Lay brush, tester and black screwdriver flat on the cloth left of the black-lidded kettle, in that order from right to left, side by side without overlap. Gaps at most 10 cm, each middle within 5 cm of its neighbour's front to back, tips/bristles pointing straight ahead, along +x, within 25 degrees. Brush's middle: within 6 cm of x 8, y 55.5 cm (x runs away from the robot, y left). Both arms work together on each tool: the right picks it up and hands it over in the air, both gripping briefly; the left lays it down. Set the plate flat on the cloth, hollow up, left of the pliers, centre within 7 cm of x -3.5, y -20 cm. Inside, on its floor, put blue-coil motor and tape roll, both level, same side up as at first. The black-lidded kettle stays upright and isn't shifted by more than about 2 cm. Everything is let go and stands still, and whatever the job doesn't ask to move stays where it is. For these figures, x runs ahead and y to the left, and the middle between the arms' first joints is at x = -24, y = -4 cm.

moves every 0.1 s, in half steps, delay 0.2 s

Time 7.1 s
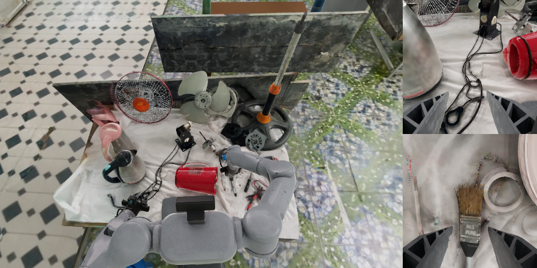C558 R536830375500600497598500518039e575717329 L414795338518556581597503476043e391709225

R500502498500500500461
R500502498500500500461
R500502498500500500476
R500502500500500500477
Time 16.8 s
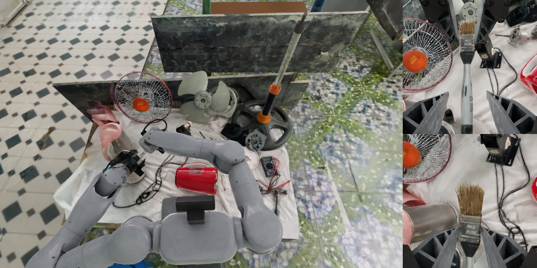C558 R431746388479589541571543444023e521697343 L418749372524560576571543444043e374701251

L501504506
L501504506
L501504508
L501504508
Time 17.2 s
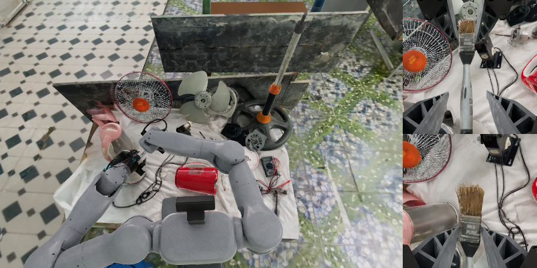C558 R431746388479589541571543444023e521697343 L418751373524560576571543444043e373700253

L500502504500500502460
L500500502500500500460
L500498502500500500472
L500498500500500500487
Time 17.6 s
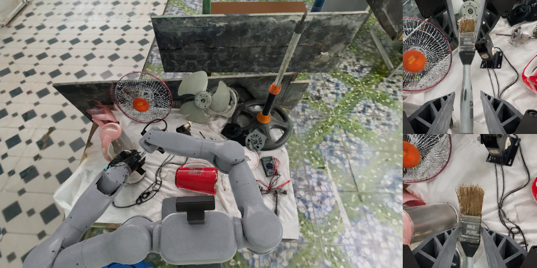C558 R431747388479589541571543444023e521697343 L418751374524560576571543444014e373700254

L500498500500500500487
L500498500500500500487
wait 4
R500500500500500500514
R500500500500500500514
R500500500500500500512
hold
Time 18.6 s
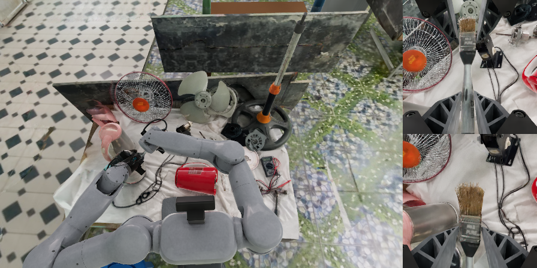C558 R431747388479589541571543444035e521697343 L418751374524560576571543444013e373700254

hold
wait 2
R503490494
R505482490
R507478493
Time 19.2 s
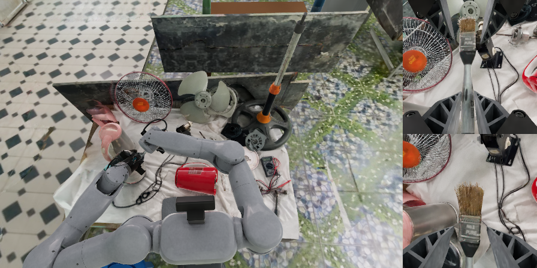C558 R431746387479589541571543444036e521697343 L418751374524560576571543444013e373700254

R507480495
R504486498e508478503
R502492500e504480502
R503494506
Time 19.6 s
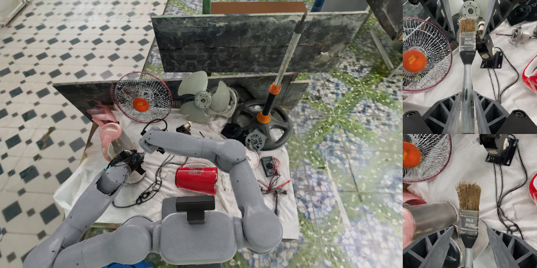C558 R432743385479589540571542444036e522695343 L418751374524560576571543444013e373700254

R504498502
hold
hold
hold
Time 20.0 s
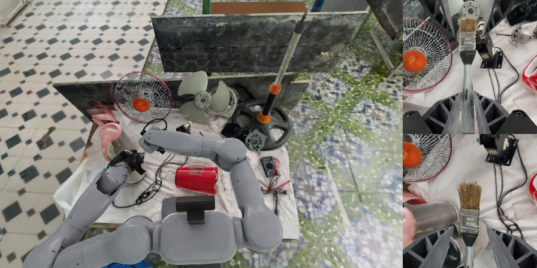C558 R432743386479589541571543444036e522693344 L418751374524560576571543444013e373700254

hold
L490502503500498500490e500502500
L457504512500492502490e503508494
L410510519502482504490e505518486
L363516522502474504490e510526481
L330526514498468502490e514536479
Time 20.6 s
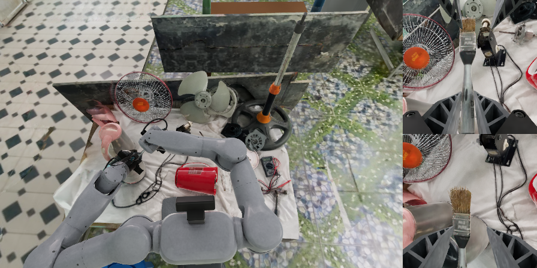C558 R432743386479589541571543444036e522693344 L406752377517560578574544449013e374703252

L305536500496462502490e518546480
L295550480494458499490e522554480
L297572457491456493490e526560485
L312594436489456487490e529566491
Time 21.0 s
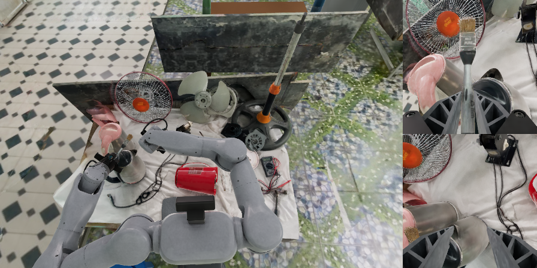C558 R432743386479589541571543444036e522693344 L373760376499563578583544465013e377710249

L340618419486458482490e532570497
L375636406482462476490e536570506
L416648405481468472490e537568514
L455650409481472470490e536564520
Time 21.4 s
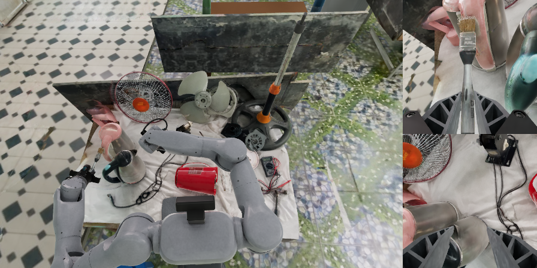C558 R432743386479589541571543444036e522693344 L340782360486572568594531486013e383723249

L490646421483476470490e534556522
L515630433485482472490e532548523
L528610447487488474490e526538523
L530580465492492479490e520528520
